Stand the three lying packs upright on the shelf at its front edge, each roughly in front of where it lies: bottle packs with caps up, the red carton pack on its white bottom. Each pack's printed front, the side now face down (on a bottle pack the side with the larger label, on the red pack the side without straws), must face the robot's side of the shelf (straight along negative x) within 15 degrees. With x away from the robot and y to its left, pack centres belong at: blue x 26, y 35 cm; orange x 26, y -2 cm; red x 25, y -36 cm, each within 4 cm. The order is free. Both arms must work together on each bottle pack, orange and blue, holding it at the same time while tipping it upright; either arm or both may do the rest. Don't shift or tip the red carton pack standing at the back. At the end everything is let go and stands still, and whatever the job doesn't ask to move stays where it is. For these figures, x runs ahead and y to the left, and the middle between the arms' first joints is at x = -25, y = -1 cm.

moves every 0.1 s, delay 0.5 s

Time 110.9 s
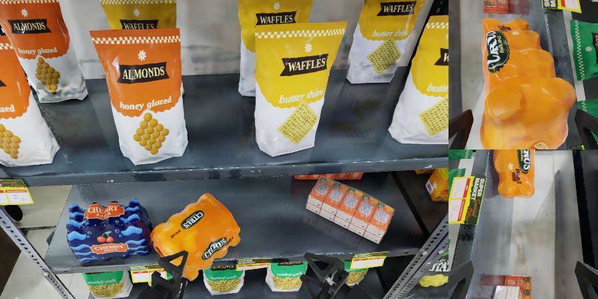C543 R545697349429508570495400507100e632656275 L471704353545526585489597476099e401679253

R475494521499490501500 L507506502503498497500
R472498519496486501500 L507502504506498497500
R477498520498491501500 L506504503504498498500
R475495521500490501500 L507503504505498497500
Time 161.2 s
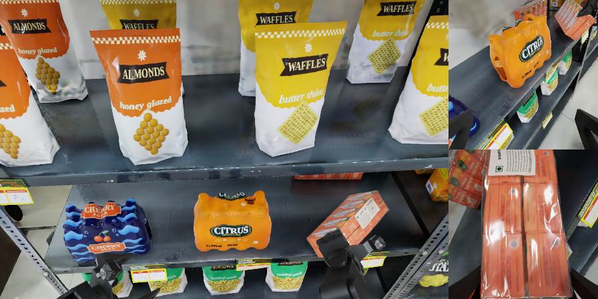C543 R571698365522561576552559438066e587693270 L454673334564535569568516429099e384659234

R493507511484509493490
R497506509485512496490
R500507510484511495490e437498514
R505506504488514497490e444495513
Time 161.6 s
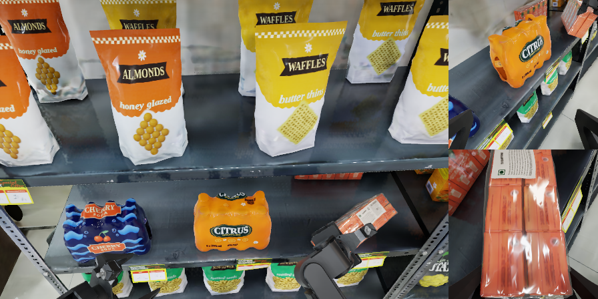C543 R571695365541568561553537423066e582690285 L454673334564535569568516429099e384659234

R507505499492516500490
R499504501496509501536
R493504503499504501536e482496505
R490503502500500501527e486498501
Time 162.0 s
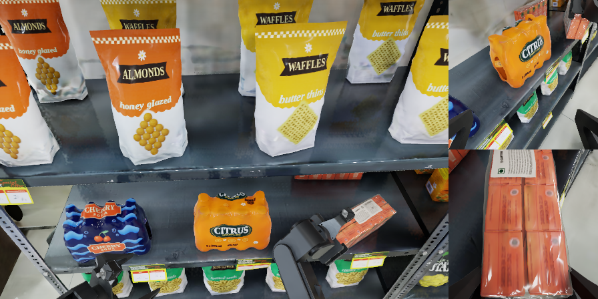C543 R569696368557572540549510413066e562692289 L454673334564535569568516429099e384659234

R487508499498500503508
R490508503498500502500
R490508508498500502500
R489507516498499502500
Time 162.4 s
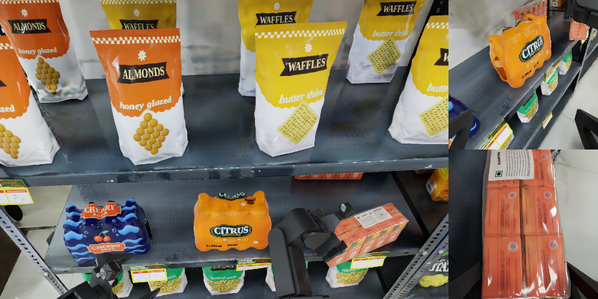C543 R572697369565572524534501406083e548690292 L454673334564535569568516429099e384659234

R489506519498499502500
R489506520497499501500
R488506521497499501500
R489505521498498501500e494487519
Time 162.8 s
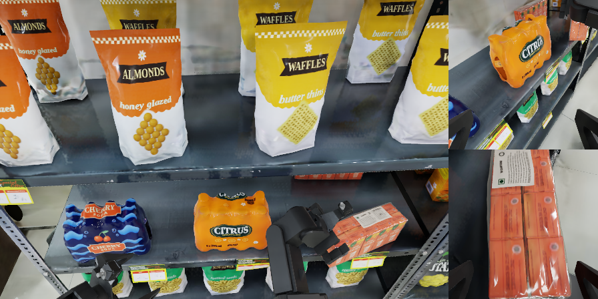C543 R571697370565572524533501406100e546689294 L454673334564535569568516429099e384659234

R489504521e491487518
R489504517
R487505515497499502500
R489505508497499502500e497493510 Le500500500
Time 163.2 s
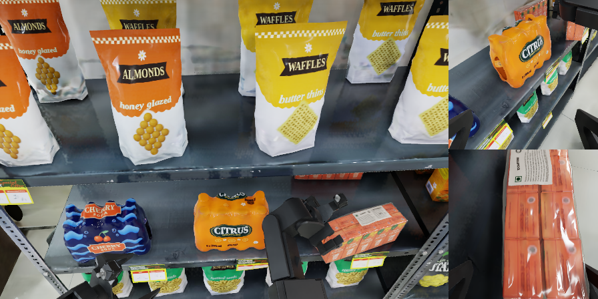C543 R569697376564573523532502405100e546686300 L454673334564535569568516429099e384659234

R490497499499498497500
R492497496500498496500e496503495 Le500500500
R490496493501497495500
R493487491502494489500
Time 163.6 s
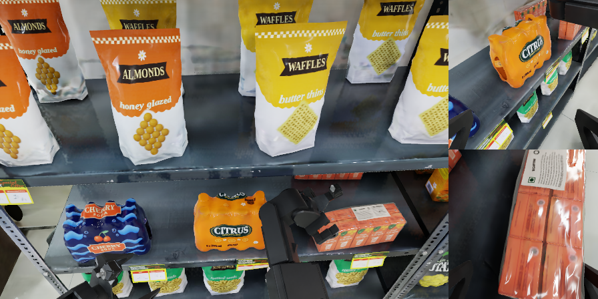C543 R568697384565572524533502406101e546682306 L454673334564535569568516429099e384659234

R495478491504492487500
R493487494503495493500
R493499497e492503494
R494504498
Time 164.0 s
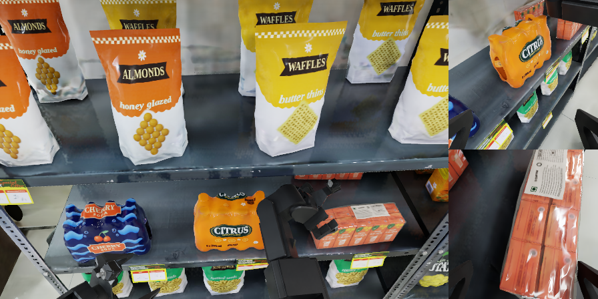C543 R568694385568569525533501406101e546681308 L454673334564535569568516429099e384659234

R493508497
R492508497
R492508497
R494508497
